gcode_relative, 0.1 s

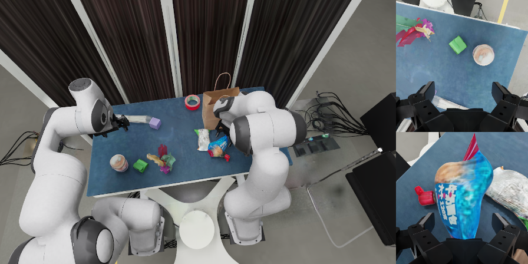R 395 -202 72, -30 33 -90, 75 66 -1, 85. L 354 320 350, 0 0 -100, -24 97 0, 84. Camera -133 -22 1202, 47 -3 -88, -9 -100 -2

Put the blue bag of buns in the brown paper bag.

T1 G91 G1 X-0.6 Y0.2 Z-0.3 A0.0 B0.1 C-0.1 S85.0
